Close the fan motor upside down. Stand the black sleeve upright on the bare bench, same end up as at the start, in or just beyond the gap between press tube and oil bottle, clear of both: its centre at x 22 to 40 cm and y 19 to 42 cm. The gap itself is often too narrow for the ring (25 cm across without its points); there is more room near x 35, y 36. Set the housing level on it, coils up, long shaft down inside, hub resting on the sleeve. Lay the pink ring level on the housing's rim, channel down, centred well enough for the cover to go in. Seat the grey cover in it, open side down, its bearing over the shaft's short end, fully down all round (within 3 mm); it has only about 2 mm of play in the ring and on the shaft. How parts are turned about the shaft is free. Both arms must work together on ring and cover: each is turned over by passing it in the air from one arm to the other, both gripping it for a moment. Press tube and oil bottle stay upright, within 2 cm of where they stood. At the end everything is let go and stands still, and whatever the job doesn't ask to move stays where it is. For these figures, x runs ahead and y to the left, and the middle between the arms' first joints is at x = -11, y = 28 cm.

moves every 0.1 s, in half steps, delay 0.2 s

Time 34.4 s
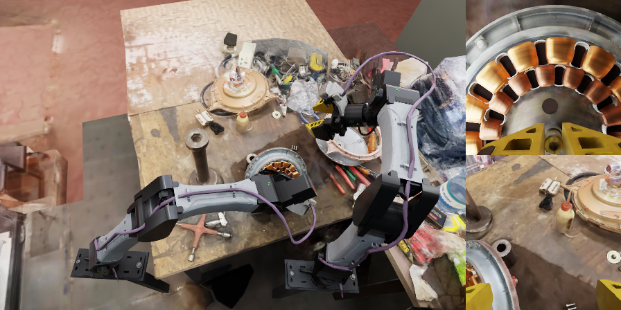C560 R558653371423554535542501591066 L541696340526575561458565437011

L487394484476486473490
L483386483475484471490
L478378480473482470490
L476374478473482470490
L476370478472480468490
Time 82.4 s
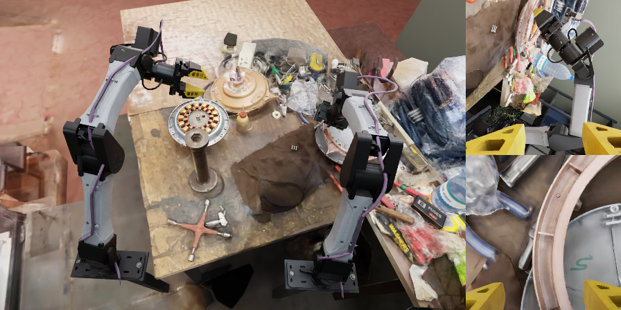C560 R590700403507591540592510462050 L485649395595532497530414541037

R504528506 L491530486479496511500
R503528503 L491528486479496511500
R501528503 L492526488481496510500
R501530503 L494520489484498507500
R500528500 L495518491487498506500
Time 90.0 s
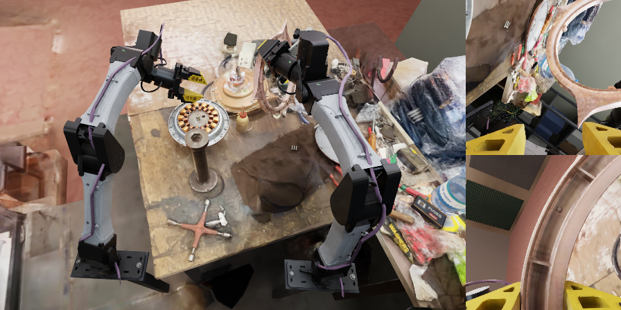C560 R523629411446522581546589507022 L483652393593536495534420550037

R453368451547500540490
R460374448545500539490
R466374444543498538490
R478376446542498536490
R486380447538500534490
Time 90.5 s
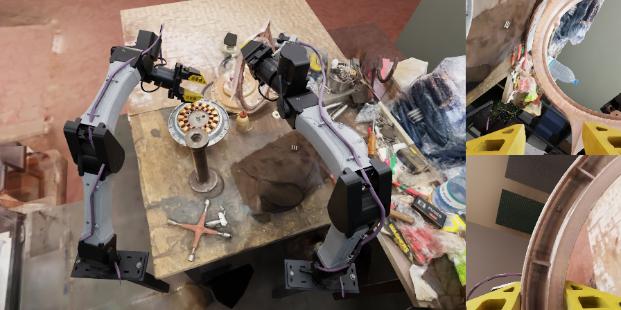C560 R511626407443505582533593518022 L483652393593536495534420550037

R490382449535500531490
R494388450532500528490
R497394452529500524490
R501402453528500522490
R501406453526498521490
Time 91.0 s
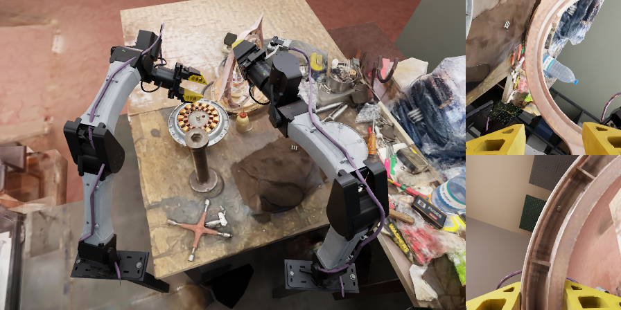C560 R505621404442490581520594527022 L483652393593536495534420550037

R500408451526498521490
R500408451526498521490
R503410454524500520490
R507410460523500518490
R511412461522500515490
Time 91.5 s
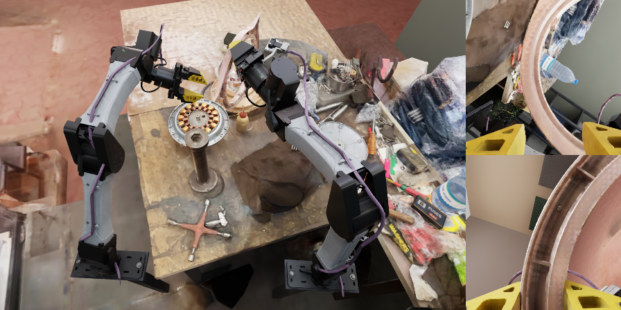C560 R503619402442484580515594530022 L483652393593536495534420550037

R512414464523500513490
R512416464521500512490
R512416464521500512490
R512418464521500512490
R512418464521500512490
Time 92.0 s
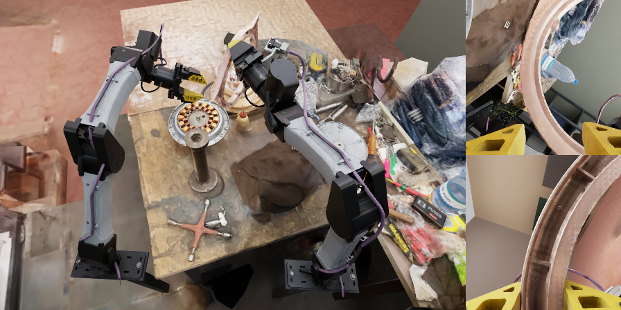C560 R502619401442482579514594531022 L483652393593536495534420550037

R512418464521500512490
R512418464521500512490
R512418464521500512490
R511426468519500512490
R507446477513500510490
R499478491505500504490
R497502503
R495510507
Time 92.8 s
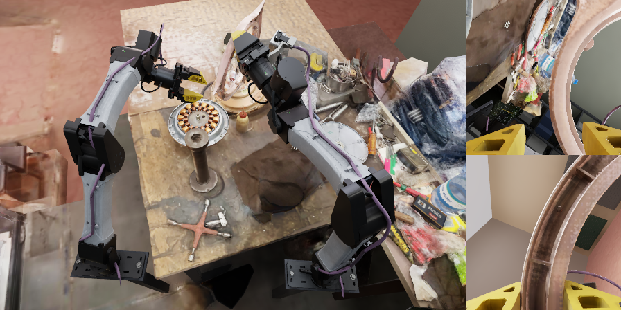C560 R504608397443472577509591540022 L483652393593536495534420550037

R495510507
R495510507
R495510507
R496510505
R496510505
R496510505
R496508505
R496508505
R496508505
R497504503 L505500498
R500500500500500500490 L512500496
L528502494500500496500
L542496491
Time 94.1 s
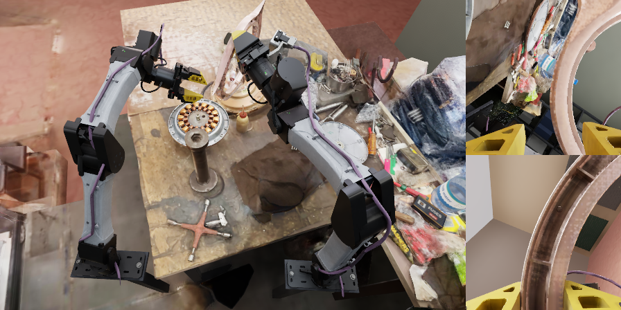C560 R504607396443471577508591540022 L483653393593536495534420550037

L551482486505500493500
L549456485514500491500
L534440490519500490500
L526440495518498492500
L520448497516498493500
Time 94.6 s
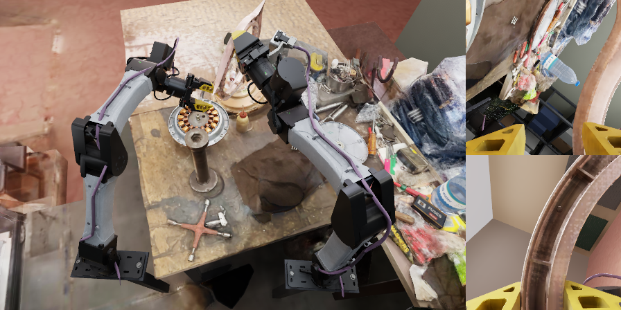C560 R504607396443472577508591540022 L491660392593535491534424556037

L519458495512498496500
L514460492512498496500
L514460492514498497500
L514462492514498497500
L514458492514498497500
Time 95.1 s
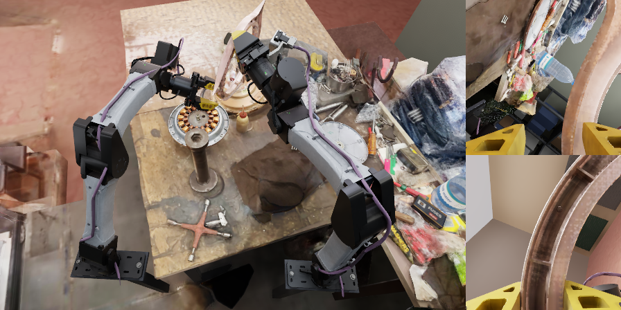C560 R504607396443472577508591540022 L495659392594533492532423555037

L512456492514500497500
L513456490514500497500
L511454489514500497500
L511456489514502497500
L510456487512502496500
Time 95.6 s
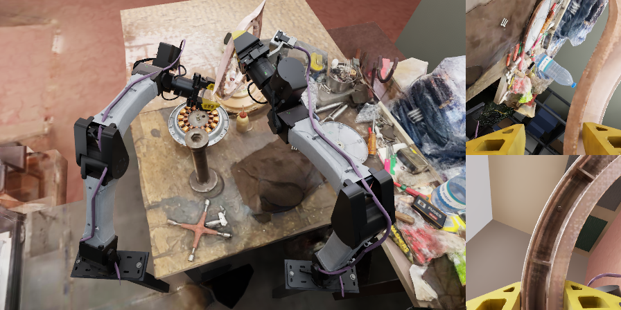C560 R504607396444472578509591540022 L496660393594534494531423555037

L510456487512502496500
L510456487512502496500
L510456487512502496500
L510456487512502496500
L510456487512502496500
L510456487512502496500
L510456487514502497500
L510458487512502496500
L508460486512504496500
L508460484510504495500
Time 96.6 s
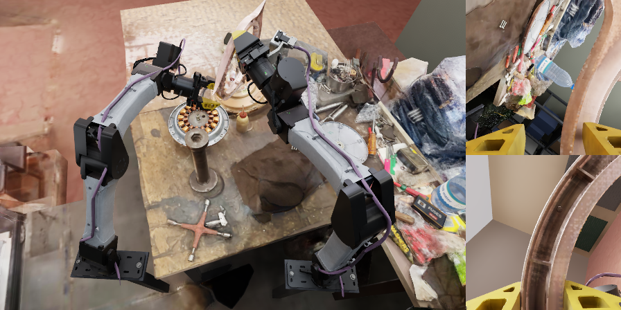C560 R504607396444472578508591540022 L496660393594534495531422555037

L508462484510504495500
L508462484510504495500
L508462484510504495500
L508462484510504495500
L508462484510504495500
L508466486508504497500
L506476490505504498500
L495494502
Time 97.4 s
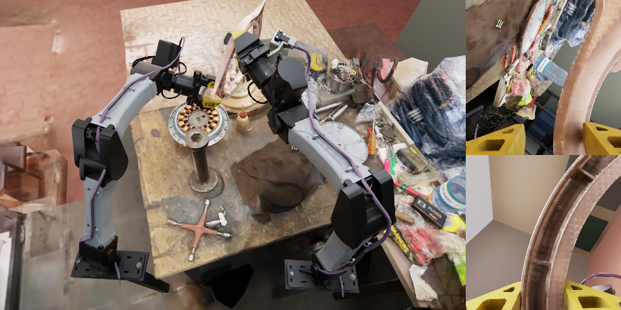C560 R504607396444471578508591540022 L497657392594534495531421552037

L489502511
L487502512
L487502512
L489502513
L488500515
L488498515
L488498515
L487500516
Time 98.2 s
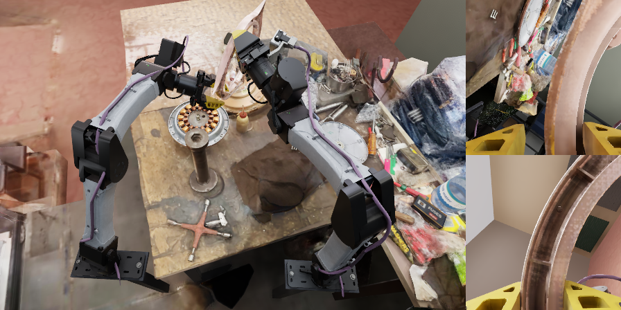C560 R504607396444471578508591540022 L499654389594533493532420550037

L487504516
L488508515
L487512516
L487516516
L487516516
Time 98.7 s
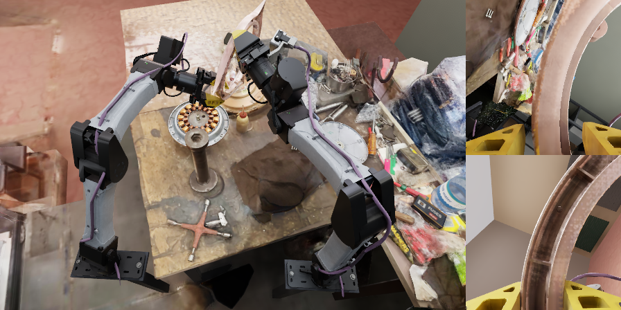C560 R504607396444471578508591540022 L499652389594533494531419549037

L487514516
L487514516
L487514516
L487514516
L487514516
L487516516
L490520515
L496522511
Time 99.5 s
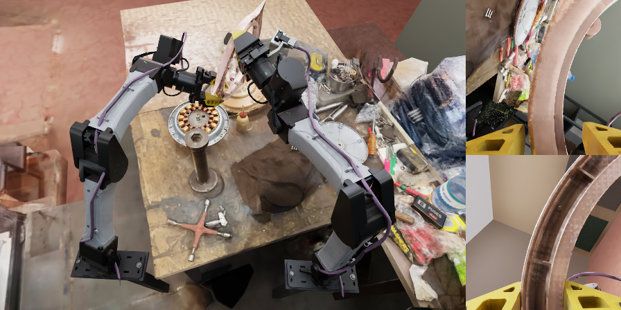C560 R504607396444471578508591540022 L499651389594533494531418549037

L502520507
L502518505
L502516505
L500516504
L500516504
L500516504
L500516504
L502516505
L500514504
L500512504
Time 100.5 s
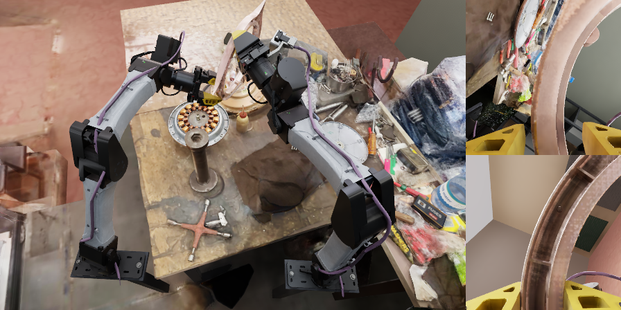C560 R504607396444471578508591540022 L498652391594533495531419549037

L501506503
L499504502
L499504502
L501506503
L502508501
L502508501
L502508501
L502508501
L502508501
L502508501
L502508501
L502506501
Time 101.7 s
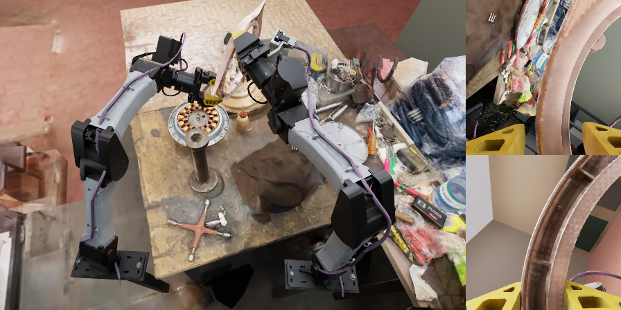C560 R504607396444471578508591540022 L498653391594533494531419550037

L502506501
L502506501
L500506500
L500506500
L500506500
L500506500
L500506500
L502506501
L502506501
L502504501
L500504500
L500504500
L502504501
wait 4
L502502501500500500463
L500502500500500500463
L501500498500500500484
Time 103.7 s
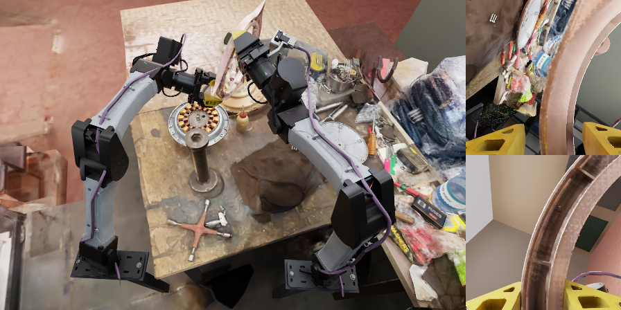C560 R504607396444471578508591540022 L498654391594533494531419550027

L501498498500500500488
L501498498500500500488
L501498498500500500488
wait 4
R500500500500500500530
R500500500500500500530
R500500500500500500525
R499504502 L500494500
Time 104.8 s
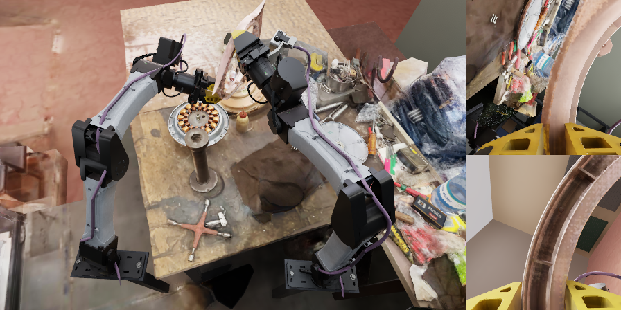C560 R504607396444471577508591540038 L498655391594533494531420551013

R499506502 L500492500
R499508502 L500492500
R499508502 L500492500
R499508502 L500492500
R514514482 L500492500
R530522462 L500492500
R543530444 L500492500
R553526435499500497500 L500492500
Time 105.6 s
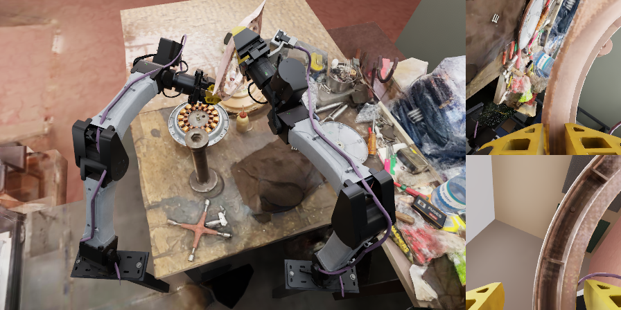C560 R505607395444471577508591541050 L498655391594533494532420551013

R552524445504500489511 L491500512510496506490
R549530457506500479511 L484506524521492512490
R539540472508498464506 L473512535530490522490
R531552482509496454500 L466514543537490527490
R527562485508494447500 L458516548541490531490
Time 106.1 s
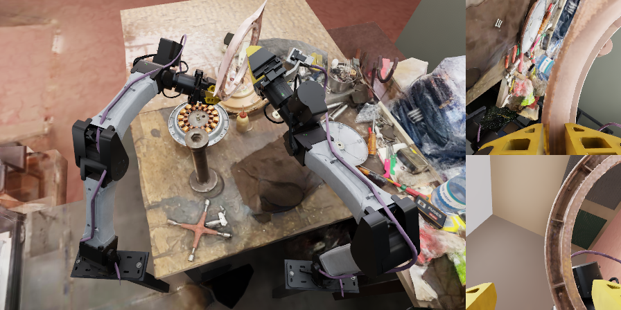C560 R514610383442472576512590543061 L497656392593536496533420550013

R524570482507492443500 L451530549540490535490
R525576475508488441500 L447540548536490540490
R527576470510486442500 L445540547535492542490
R527578463509484443500 L442536544534494544490
R527578459511482444500 L437532540534496544490
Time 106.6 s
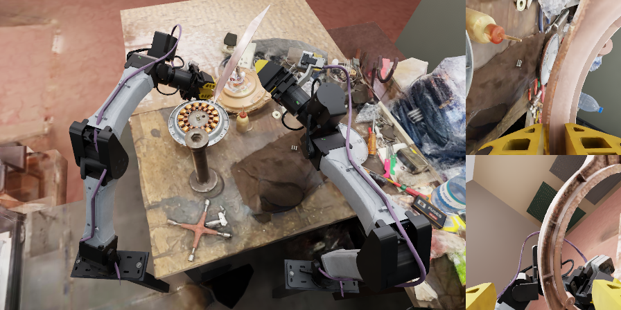C560 R521616379432482571534578552061 L491659399585551511545417533013

R517580462510482446500 L434530536532498545490
R511580468510482446500 L433530534531500547490
R492586482510484446500 L433528528529502548490
R483590495509488445500 L432528521528502550490
R474588505509492443500 L434528510526504549490
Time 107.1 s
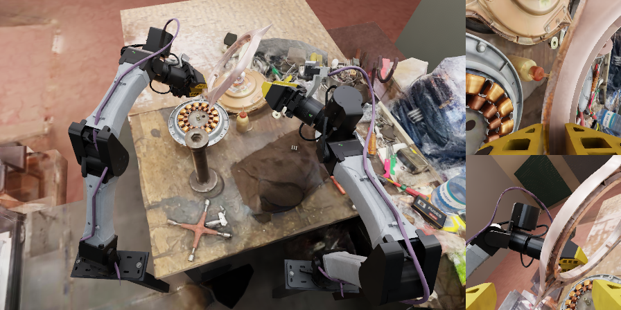C560 R525623372423497563550558564061 L482663405571567524564426519013

R470586512509494443500 L434524504523504550490
R467582513511492444500 L431516496523506550490
R471582512512494442500 L429496489525506551490
R476582512512494442500 L429480485528508550490
R477582508512492442500 L429472483528508550490
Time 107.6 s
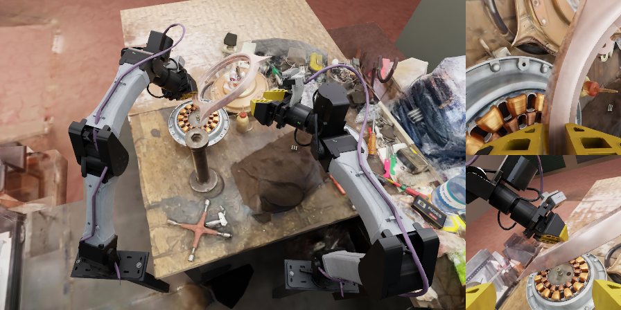C560 R519634371419515557559535573061 L472672406551581529583445509013

R483580506510490446500 L430472481525510551490
R486576503508488447500 L430476481523510550490
R491566501504490457500 L428480480521512551490
R494554498503492465500 L428482476518512552490
R501544498499496476500 L433480478517512550490
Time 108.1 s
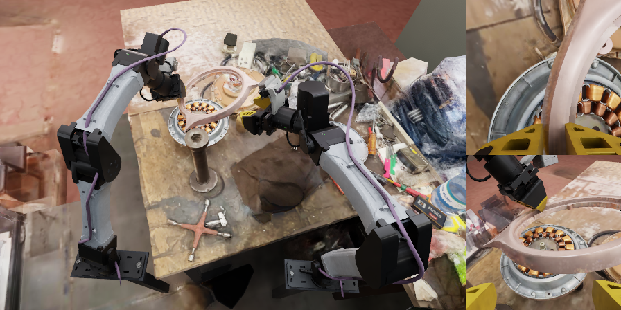C560 R513644371422533553559509580061 L460672403529588537595469498013

R504534501498500484500 L440482478516510547490
R504526506496502488500 L453492482514508536490
R504524506495502491500 L466498487511506526490
R504522506494502493500 L476494495511504517490
R502522505494502493500 L486490503513502511490
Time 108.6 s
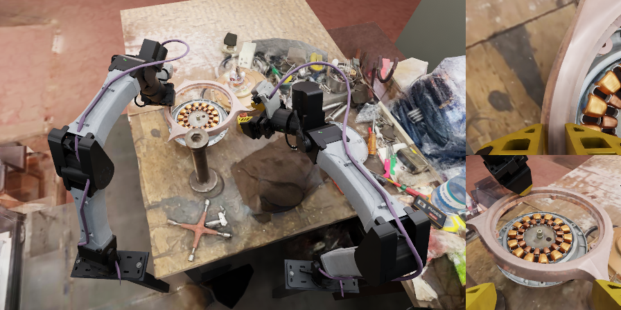C560 R512647371424539552557500582061 L451675399510592539599494490013

R502522505494502493500 L490488503512500507490
R502522505494502493500 L491488501513500505490
R502522505493502495500 L494486500511500504490
R502522505491502494500 L495480502512500503490
R502522505491502494500 L495480502512500503490
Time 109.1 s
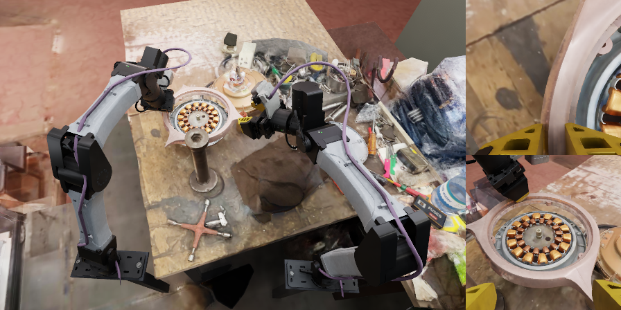C560 R512647371424539552557500582061 L449679398506592539599498489013

R502522505493502495500 L494482500512500503490
R503522503493502495500 L494480500509500504490
R503522503493502495500 L495474502509500504490
R503522503493502495500 L495472502511500504490
R503522503493502495500 L495472502509498504490
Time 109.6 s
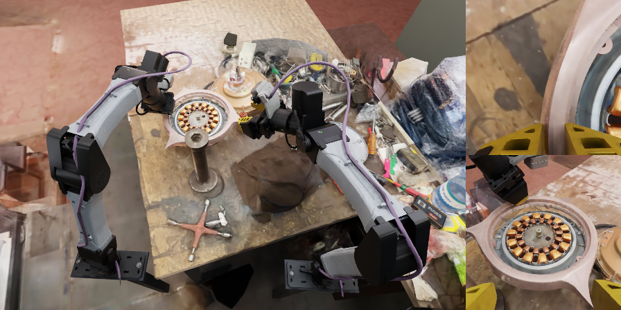C560 R512647371424539552557500582061 L449681397506592539599498488013

R503522503493502495500 L495472502509498504490
R503522503493502495500 L493472502509498504490
R503518503493502495500 L493472502509500504490
R501510503 L493472502509500504490
L493472502509500504490
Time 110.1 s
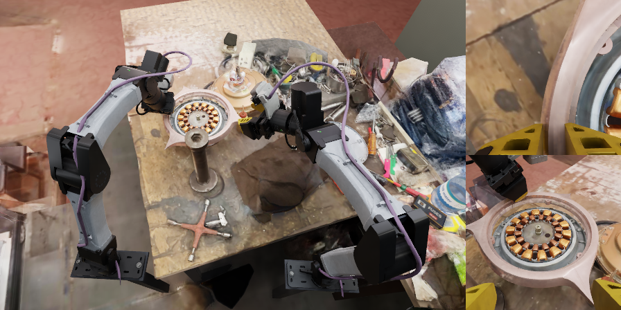C560 R512649371425541552557501582061 L449681398506592540599498488013

L494472500509498504490
L494472500509498504490
L494472500509498504490
L494472500509500504490
L494472500509500504490
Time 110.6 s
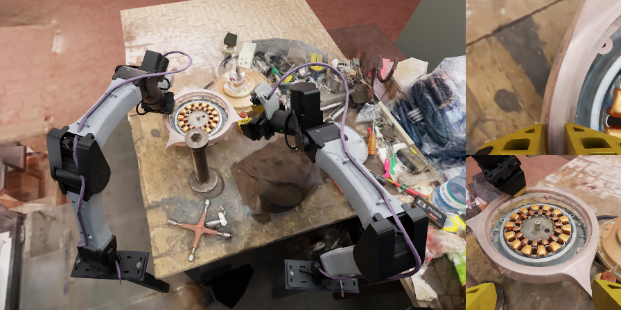C560 R513650371426543552558501582061 L449681398506591540599499488013

L496476500507500503490
L496482500506498502490
L496486500
L496486500
L496486500
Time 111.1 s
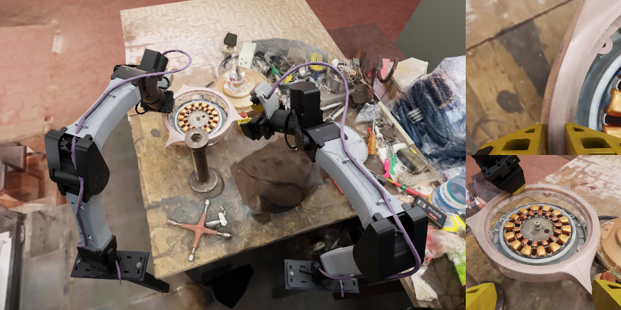C560 R513650371426543552558501582061 L449679398506591542599499488013

L496486500
L496488500
L498488499
L498492499
L500496500
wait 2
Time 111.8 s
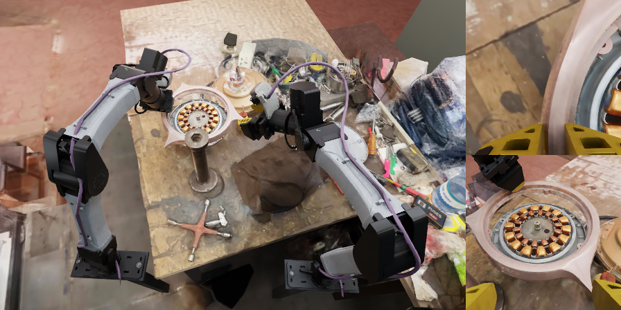C560 R513650371426543552558501582061 L448678398505590543599500489013

L500500500
L500502500
L500508500
L501512498501500498490
L501518496501500496490
L501518498
L503516499504500495490
L506514502505500493490
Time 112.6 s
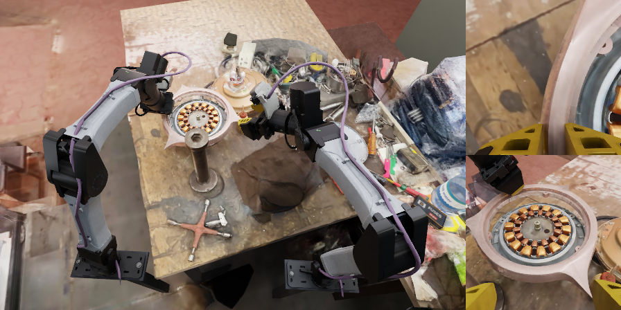C560 R513650371426543552558501582061 L448680397505590543599500489013

L505508504505500493490
L505508504505500493490
L505510504503500493490
L504510501503500493490
L506508502503500493490
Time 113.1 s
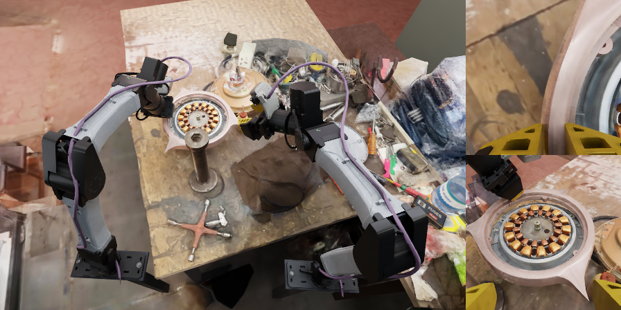C560 R513650371426543552558501582061 L448684397505590544599500489013

L506504502502500494490
L505498504500500494490
L505496504500500494490
L506498502
L506498502
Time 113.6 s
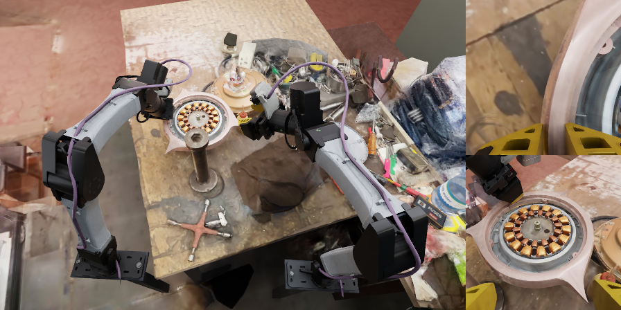C560 R513650371426543552558501582061 L448685396506589545599500489013

L506498502
L506498502
L506498502
L506498502
L504498501
L504498501
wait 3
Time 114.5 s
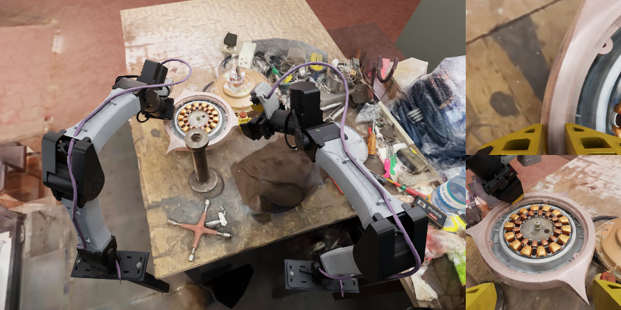C560 R513650371426543552558501582061 L449685396508589545599498488013

L497498503
L497498503
L494498504
L491498505
L491498505
L491498505
L494498504
L494498504
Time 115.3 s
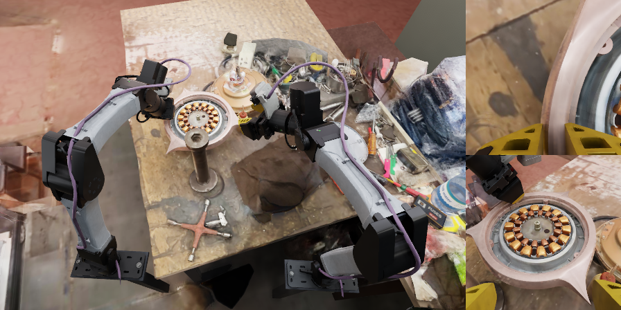C560 R513650371426543552558501582061 L449685396508589545599497488013

L496498505
L496498505
L497498503
L497498503
L497498503
L497498503
L497498503
L497498503
L497498503
L497498503
L499498504
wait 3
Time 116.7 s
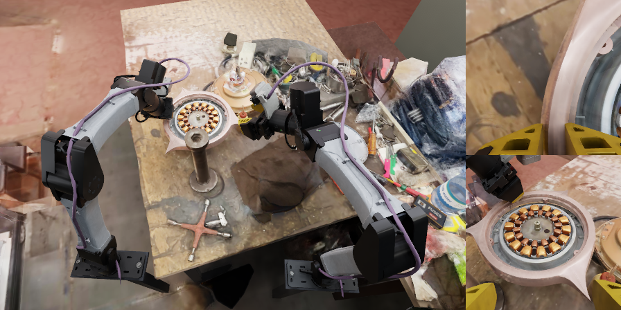C560 R513650371426543552558501582061 L448685397508589545599497489013

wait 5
L501506498
L501510498
L501514498
L501516498
L500520496
L500524494
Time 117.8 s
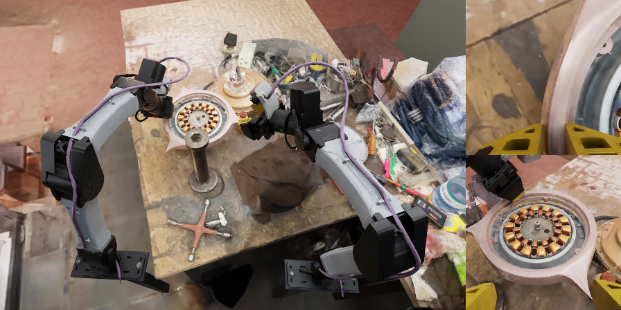C560 R513650371426543552558501582061 L448684397508589546599497489013

L498528493
L499526491
L499522491
L499520491
L499520491
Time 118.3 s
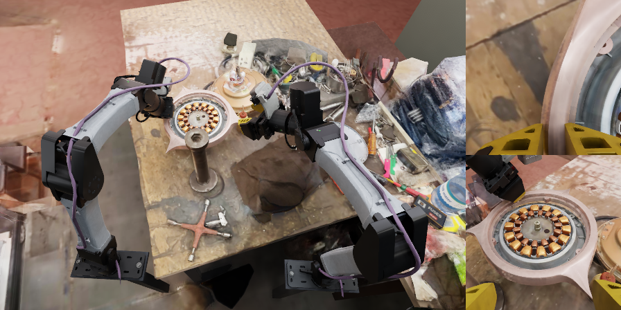C560 R513650371426543552558501582061 L448685398509588546599496489013

L499520491
L499520491
L499520491
L499518491
L500510496
hold
